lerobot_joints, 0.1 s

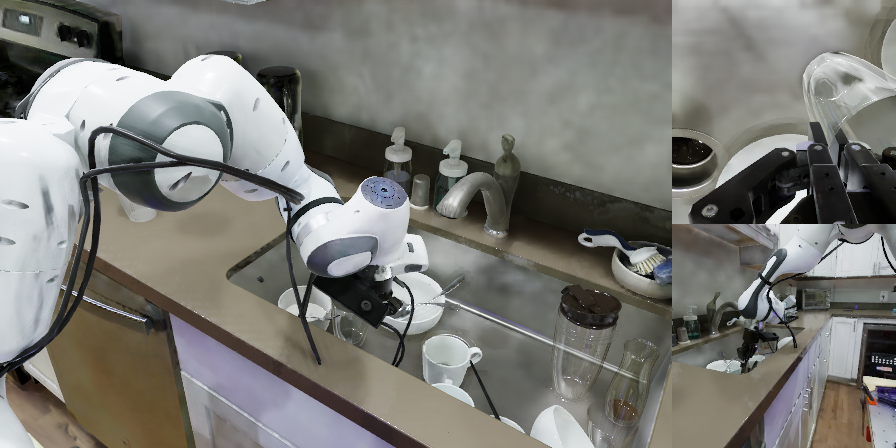R joints -8 29 3 -116 28 155 -28, 649 -37 -89, 23 21 -95, -1 98 21, 9. Camera -41 -471 623, 68 50 -53, 60 -80 0
{"j1.pos": -7.5, "j2.pos": 28.8, "j3.pos": 2.5, "j4.pos": -115.8, "j5.pos": 28.2, "j6.pos": 155.4, "j7.pos": -27.7, "grip.pos": 10}

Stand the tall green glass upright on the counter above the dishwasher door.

{"j1.pos": -8.6, "j2.pos": 24.4, "j3.pos": 1.3, "j4.pos": -117.2, "j5.pos": 27.1, "j6.pos": 151.8, "j7.pos": -28.0, "grip.pos": 0}
